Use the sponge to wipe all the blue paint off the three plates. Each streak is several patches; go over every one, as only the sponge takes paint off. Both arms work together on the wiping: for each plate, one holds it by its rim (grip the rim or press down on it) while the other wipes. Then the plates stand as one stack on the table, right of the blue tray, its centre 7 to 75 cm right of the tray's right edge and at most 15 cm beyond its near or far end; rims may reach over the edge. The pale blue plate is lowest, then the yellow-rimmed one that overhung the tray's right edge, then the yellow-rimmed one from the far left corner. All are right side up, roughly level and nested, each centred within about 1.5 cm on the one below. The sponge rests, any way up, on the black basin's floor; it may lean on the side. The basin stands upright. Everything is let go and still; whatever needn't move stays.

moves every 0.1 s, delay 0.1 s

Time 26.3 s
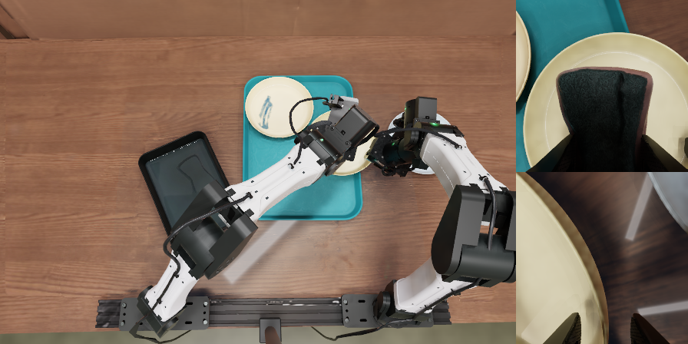C572 R570720329475595521582532452031 L547702341530579554594485469037

L499504498
L499502499
L499502499
hold
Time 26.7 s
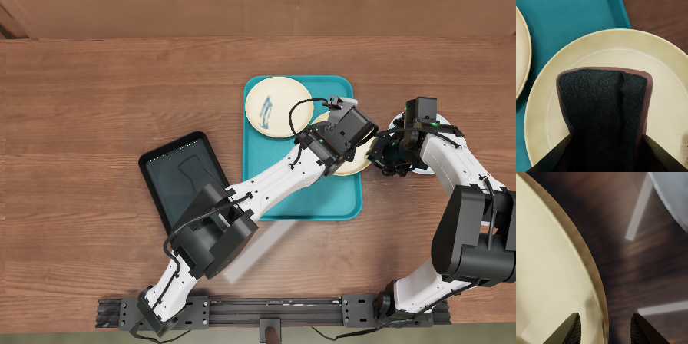C572 R570720329475595521582532452031 L546703341529579554594486469037

hold
hold
hold
R500499500500500500470 L503511502501500499490
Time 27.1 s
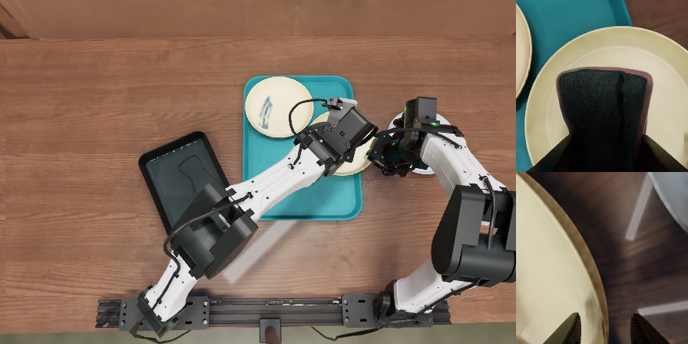C572 R570720329475595521582532452031 L546703340529579553594486469037

R500500500500500500470 L505524503
R500500500500500500491 L505537502502500500490
R500500500 L504544501
L503537500
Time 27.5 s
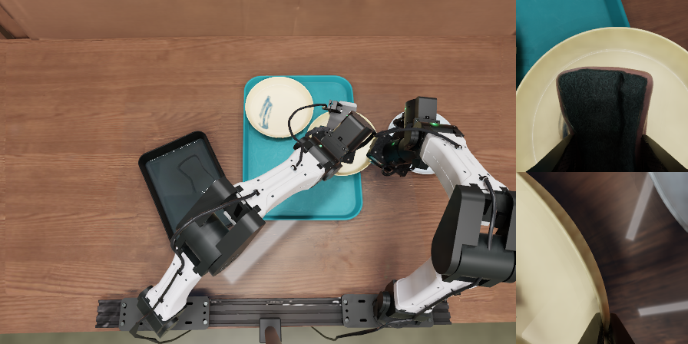C572 R570720329475595521582532452005 L548710342532577556594484469037

L502526500
L502517501
L502515501
L501512500
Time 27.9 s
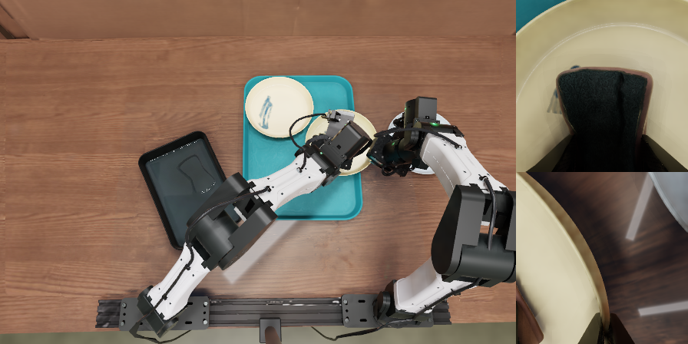C572 R570720329475595521582532452005 L549719342531577556594485469037

L499511497
L494511504495501503490
L488511512491501504490
L493509520488502504490
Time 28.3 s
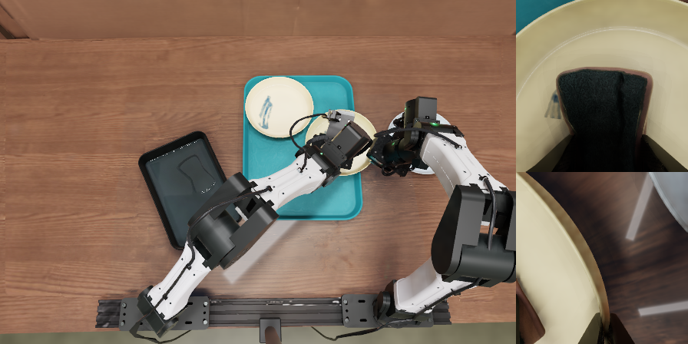C572 R570720329475595521582532452005 L549719343530577556594485469037

L497507527486503503490
L505505530487502502490
L511505529489503501490
L509506520493502500490
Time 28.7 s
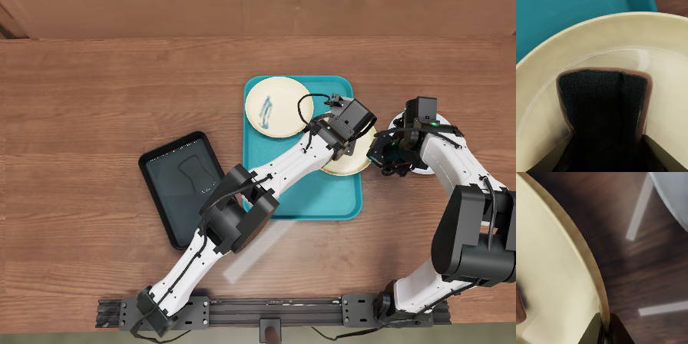C572 R570720329475595521582532452005 L551719350525587543595487471037

L505507510496503499490
L496508498500502498490
L490509491503501497490
L484510482504501498490
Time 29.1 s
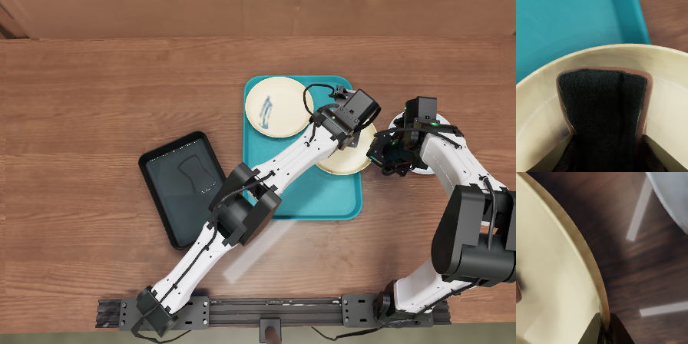C572 R570720329475595521581532451005 L553720352527585544594485470037

L479510476504500500490
L479510472503499502490
L483511469504499503490
L490510467504499503490
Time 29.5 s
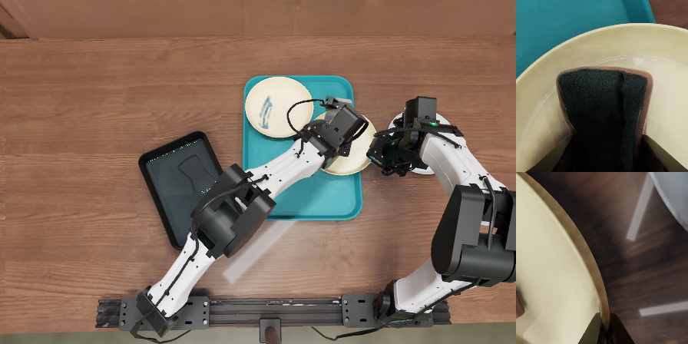C572 R570720329475594521581532452005 L548719349532578553594483470037

L495510465503500502490
L498509472
L500509479497501501490
L504501491495501501490
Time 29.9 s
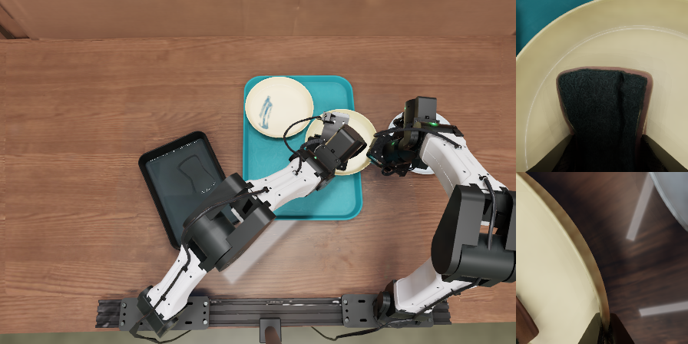C572 R570720329475594521582532452005 L546720343530574560594486470037

L509492499493502501490
L508472502493503501490
L509455507494503498490
L491443515497501497490
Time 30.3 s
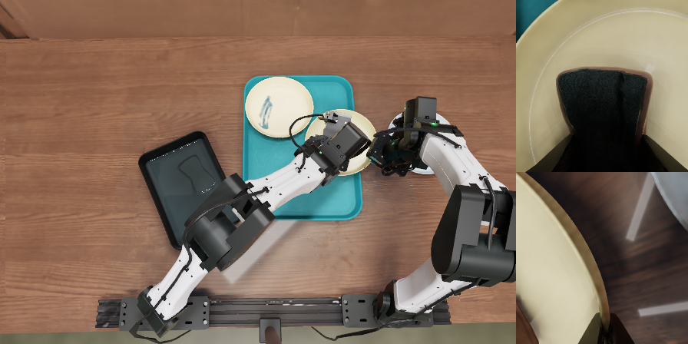C572 R570720329475594521582532453004 L546717340524582552595491470037

L475437523499500496490
L452446528501499497490
L441449533505498496490
L434457529505499498490
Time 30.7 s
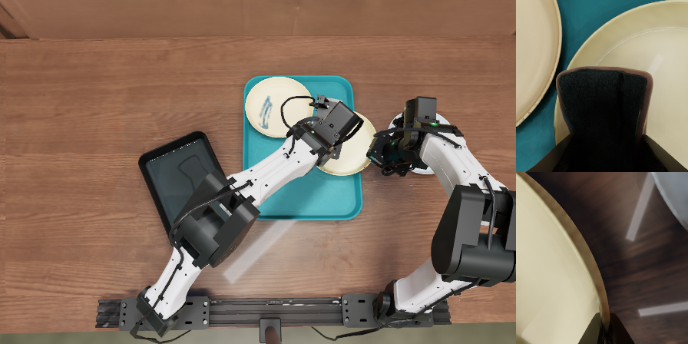C572 R570720329475594521582532453004 L536710345522585549596491473037

L432470523503500501490
L433478521502501502490
L433479520503502502490
L435476520504502501490
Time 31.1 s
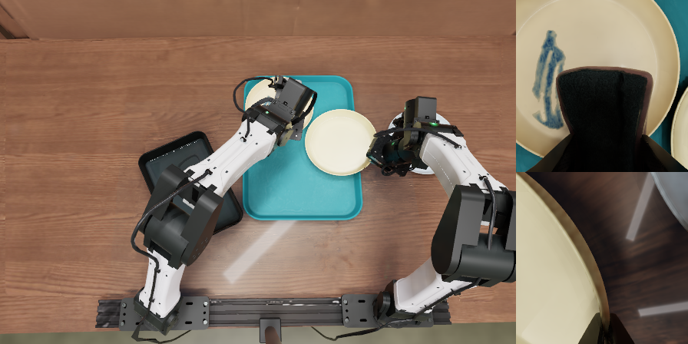C572 R570720329475594521582532453004 L509707355515585550598495479037

L436473520504502501490
L448473517504503500490
L459475513504504500490
L479478506503505499490
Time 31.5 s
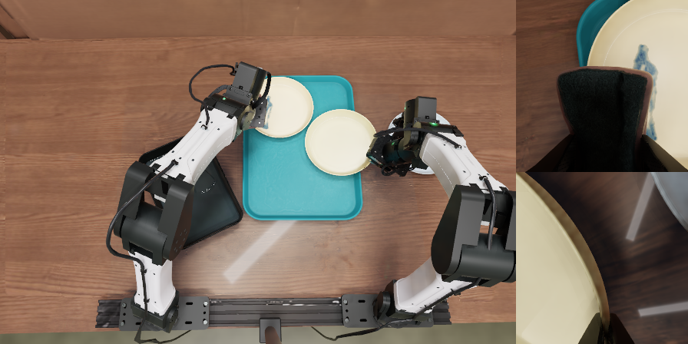C572 R570720329475594521582532453004 L491705361512586550598497482037

L492479502503505499490
L499479500503504498490
L500479500503503498490
L499479500503502497490
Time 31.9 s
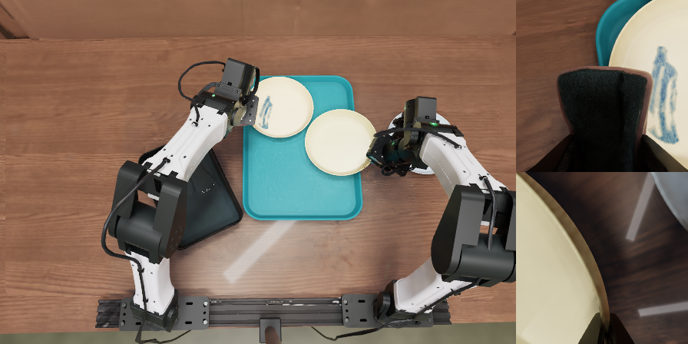C572 R570720329475594521582532453004 L488705362512586550598498479037

L499479500503502497490
L499481501504501498490
L498487501503500499490
L498496501
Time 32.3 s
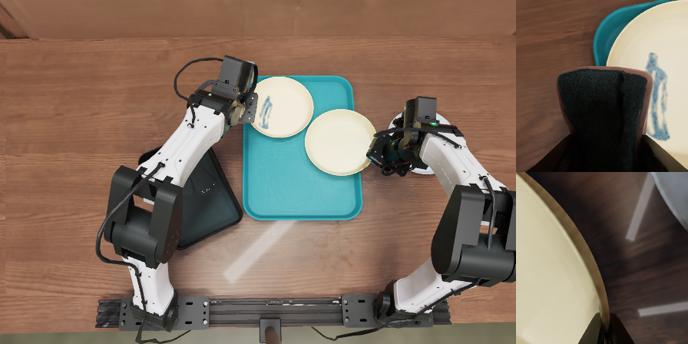C572 R570720329475594521582532453004 L488699362515584553597497477037

L498502500
L499503500
L500503500
L500503500
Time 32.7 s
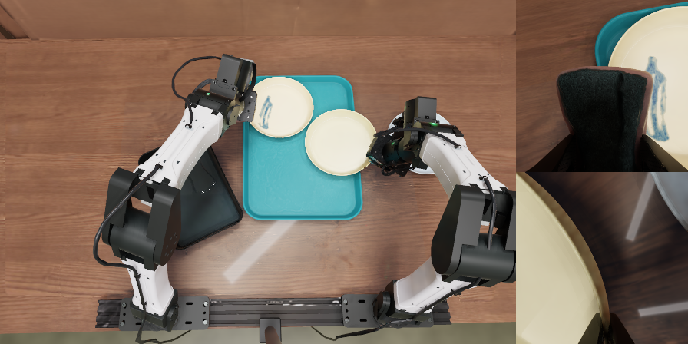C572 R570720329475594521582532453004 L488699362515584553597497478037

L500503500
L500503500
L500503500
L500502500
L500502500
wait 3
R500483502
R500467503
R520458508502500501497
R538454515506500504497
R558464517508499506497
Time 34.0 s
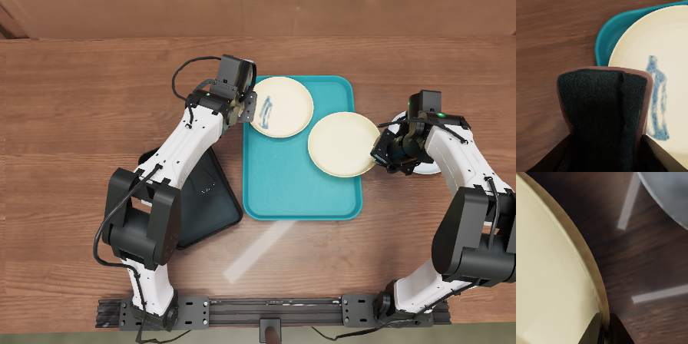C572 R573714327477596514582527449004 L488699362515584553597497478037

R567478514508498507497
R566492511506495509497
R564496509505494510497
R562493512507493510497
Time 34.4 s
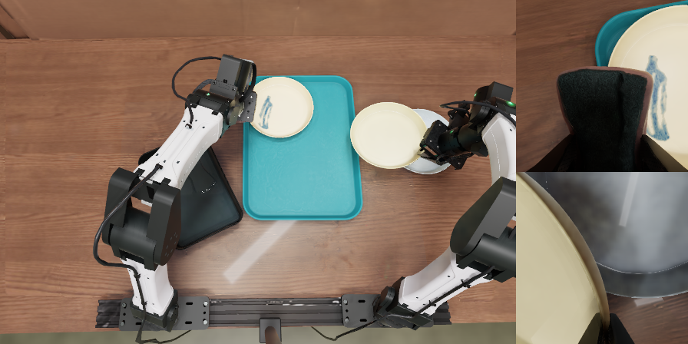C572 R599708328475596515579529445004 L488699362515584553597497478037

R561491514509493509497
R547496514510494507497
R534502513510495506497
R514510511508496506497
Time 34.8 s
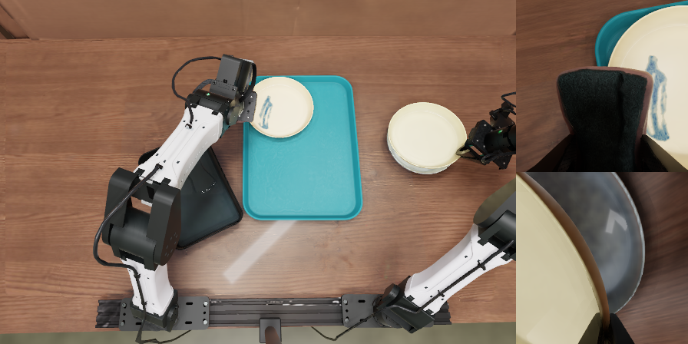C572 R621710328471595515578532447004 L488699362515584553597497478037

R503516511508497506497
R497510511508498506497
R493504508506499506497
R490501505505499507497
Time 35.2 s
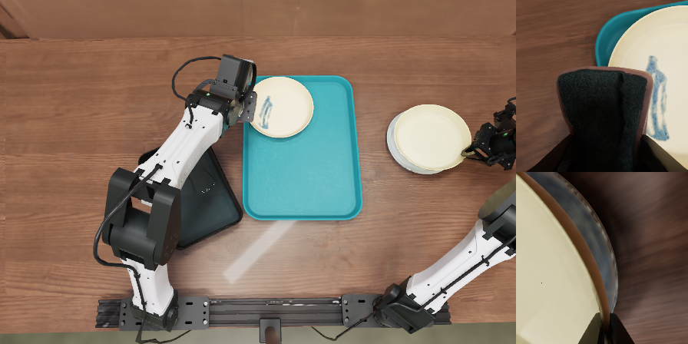C572 R625714329471594516580533450004 L488699362515584553597497478037

R491501505505500507497
R491501505504500507497
R491501505504500507497
R492501504504500506497
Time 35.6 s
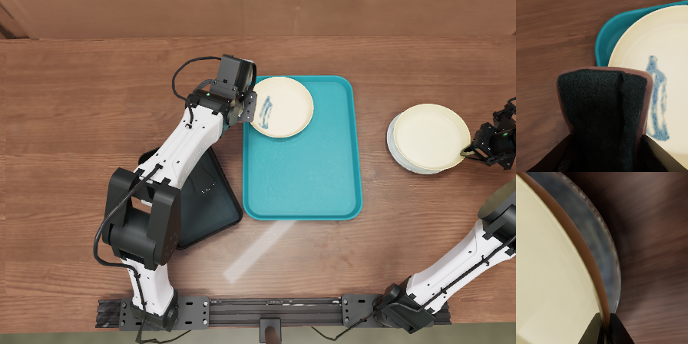C572 R625714330469593517580536451004 L488699362515584553597497478037

R494500503503501505497
R496499502502501503497
hold
hold
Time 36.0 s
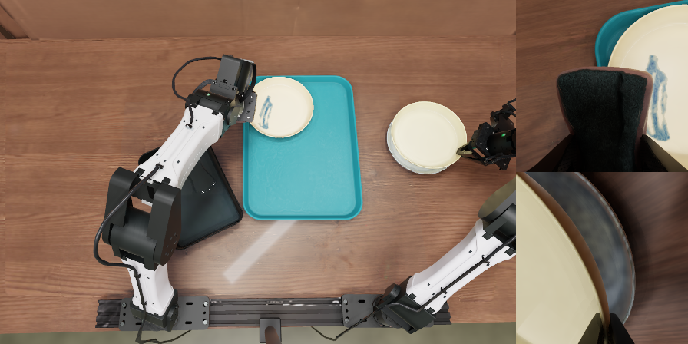C572 R623714331465592519578540452004 L488700362515584553597497478037

hold
hold
hold
R500504500
R500508501
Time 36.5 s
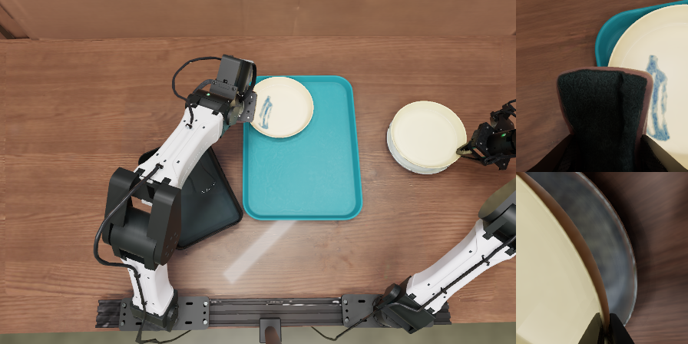C572 R623715331465591520578541452004 L488700362515584553597497478037

R499510501
R499511500
R499512500
R498513499
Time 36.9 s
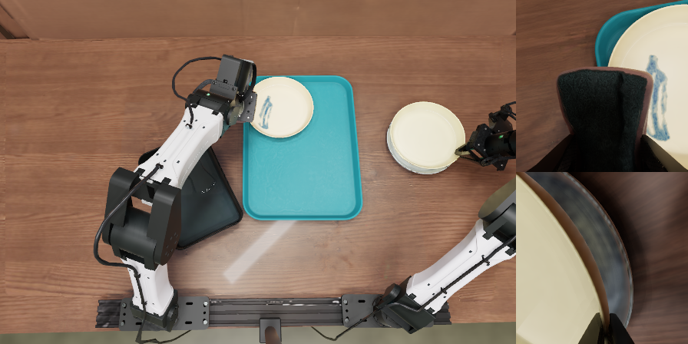C572 R623717331465591521578540453004 L488700362515584553597497478037

R498510499
R498506499
R499503500
R499503500
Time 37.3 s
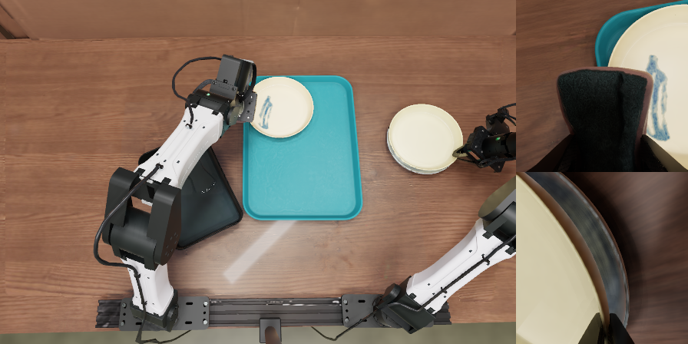C572 R623719331465591521578541453004 L488700362515584553597497478036

R499503500
R499503500
R499502500
hold
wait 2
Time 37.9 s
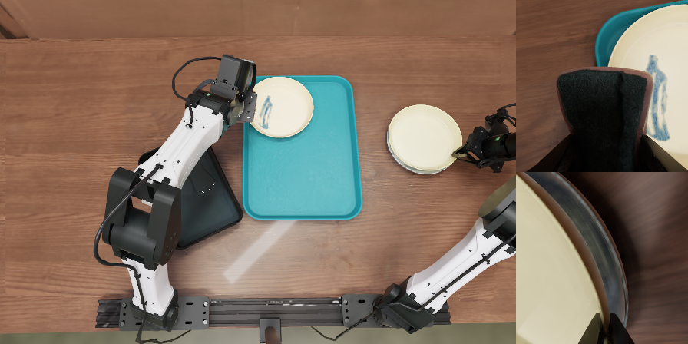C572 R623720331465591520578541452004 L488700362515584553597497478036

hold
R501500500500499500528
R501499500500499500528
R501498500500499500517
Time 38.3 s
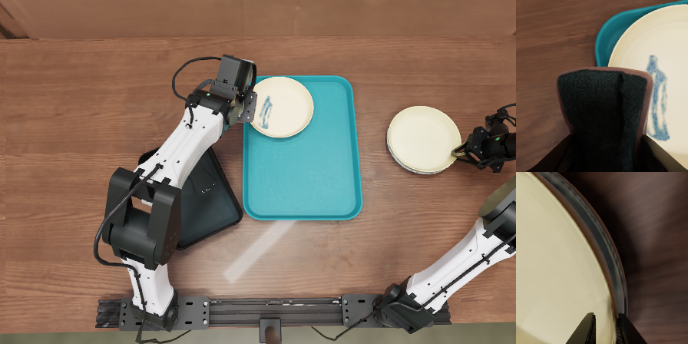C572 R623720331465591520578541452022 L488700362515584553597497478036

R501497501
R506482500
R510468500
R516453502503499498500
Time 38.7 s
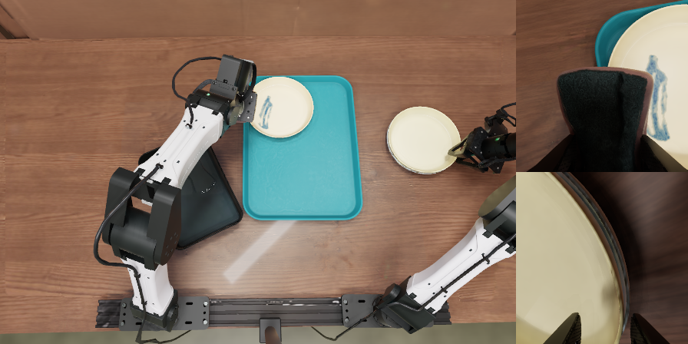C572 R622718330463591518577541451031 L488700362515584553597497478036

R520446503504499497500
R496457508504498497507
R472472514504497497507
R445484517502497498500
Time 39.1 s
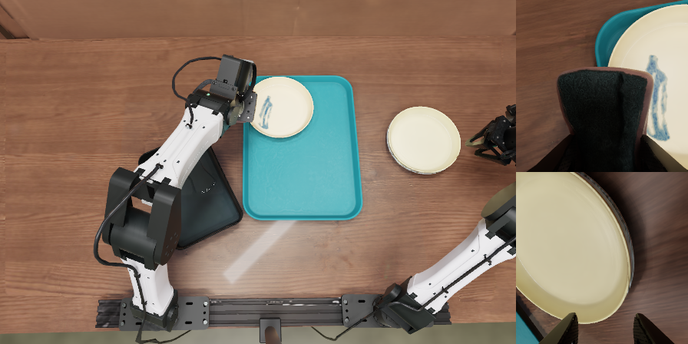C572 R625705330463591518577541451036 L488700362515584553597497478036

R428484519502497498500
R423482519503499499500
R425484517
R427487516502502500500
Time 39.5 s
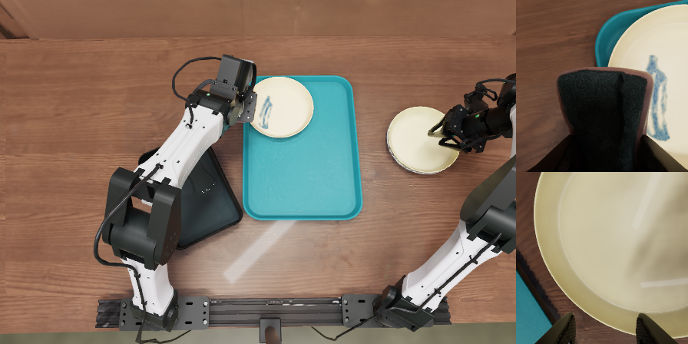C572 R599706339463592516581540457037 L488700362515584553597497478036

R427488515
R426488515501503501500
R427487515501503500500
R429488515501503500500
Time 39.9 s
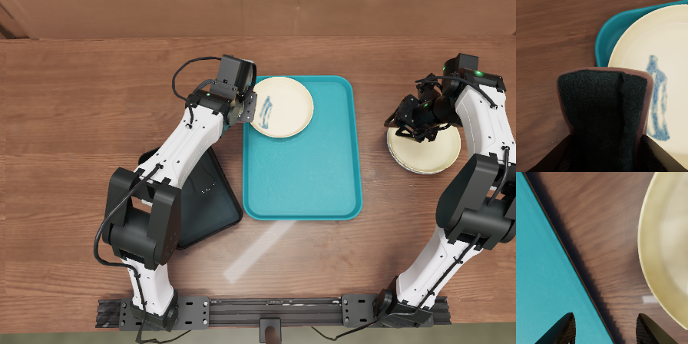C572 R577707345463591516582540459037 L488700362515584553597497478036

R430489515501503499500
R434490516501503499500
R439492519502503498500
R453499521502504498500
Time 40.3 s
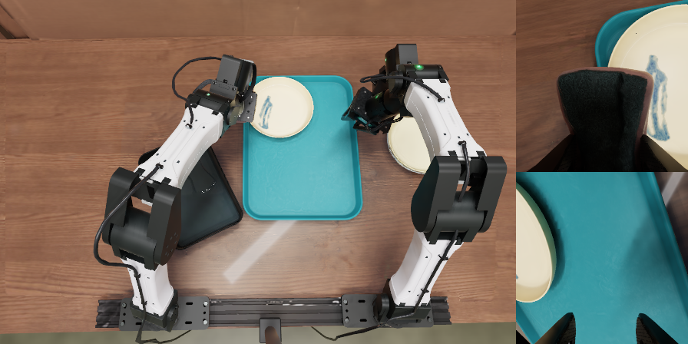C572 R551705349461591514582542461037 L488700362515584553597497478036

R466508517501504498500
R479517514501504498500
R485521514502504497500
R492513509501503497500
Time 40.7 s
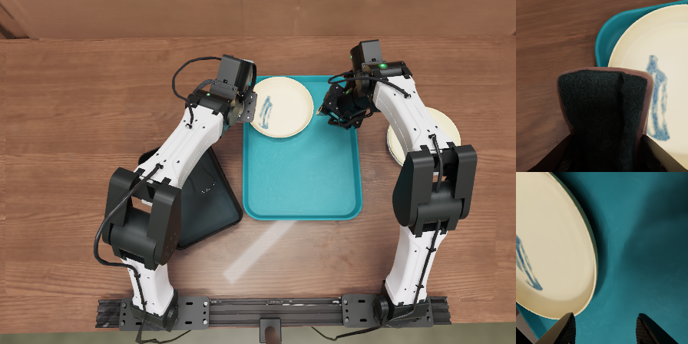C572 R539710354460591516581542460037 L488700362515584553597497478036

R497508503500502497500
R501502502500501497500
R502500502501501497500
R502500502
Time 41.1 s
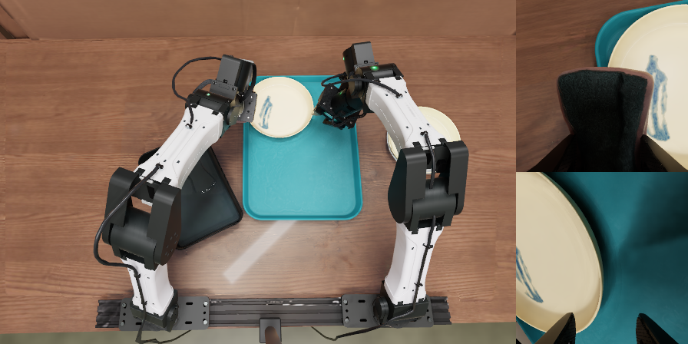C572 R537713355461591516581542459037 L488700362515584553597497478036

R501500502
hold
hold
R500498501
